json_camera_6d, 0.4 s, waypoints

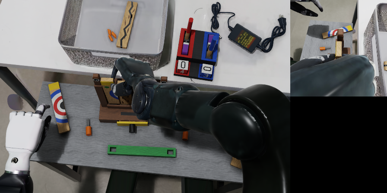R -83 -37 810, -70 23 68, 3 -94 34, 11, tips -29 91 165, -31 129 174, -32 98 117, -51 101 113, -69 103 108. L -253 41 840, 17 -44 88, 4 -89 -45, 24, tips -12 98 168, -14 142 178, 0 104 118, 20 108 119, 38 109 119. Camera 875, 0 -36 -93
{"right": {"position": [-0.083, -0.037, 0.810], "rotation": [-0.715, -0.256, -0.651, 0.026, -0.940, 0.341], "gripper": 0.011, "thumb": [-0.029, 0.091, 0.165], "index": [-0.031, 0.129, 0.174], "middle": [-0.032, 0.098, 0.117], "ring": [-0.051, 0.101, 0.113], "little": [-0.069, 0.103, 0.108]}, "left": {"position": [-0.253, 0.041, 0.840], "rotation": [-0.984, -0.110, 0.136, 0.038, -0.893, -0.448], "gripper": 0.024, "thumb": [-0.012, 0.098, 0.168], "index": [-0.014, 0.142, 0.178], "middle": [0.000, 0.104, 0.118], "ring": [0.020, 0.108, 0.119], "little": [0.038, 0.109, 0.119]}}

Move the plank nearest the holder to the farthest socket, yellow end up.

{"right": {"position": [-0.081, -0.034, 0.819], "rotation": [-0.717, -0.258, -0.647, 0.029, -0.940, 0.341], "gripper": 0.000, "thumb": [-0.029, 0.091, 0.165], "index": [-0.031, 0.129, 0.174], "middle": [-0.032, 0.098, 0.117], "ring": [-0.051, 0.101, 0.113], "little": [-0.069, 0.103, 0.108]}, "left": {"position": [-0.253, 0.041, 0.839], "rotation": [-0.985, -0.110, 0.134, 0.038, -0.893, -0.448], "gripper": 0.030, "thumb": [-0.012, 0.099, 0.168], "index": [-0.014, 0.142, 0.178], "middle": [0.000, 0.104, 0.118], "ring": [0.020, 0.108, 0.119], "little": [0.038, 0.109, 0.119]}}
